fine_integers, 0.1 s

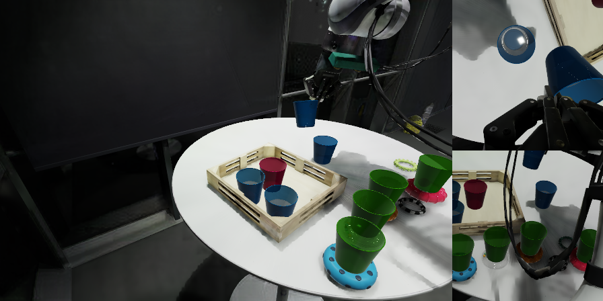R 776 -55 201, 18 13 -97, 34 92 19, 6. Camera 286 563 448, 76 -42 -49, -51 -86 -4
77591,-5463,20109,5418,29283,2481,561

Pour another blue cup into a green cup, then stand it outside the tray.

80077,-6632,18434,4005,27981,1425,4
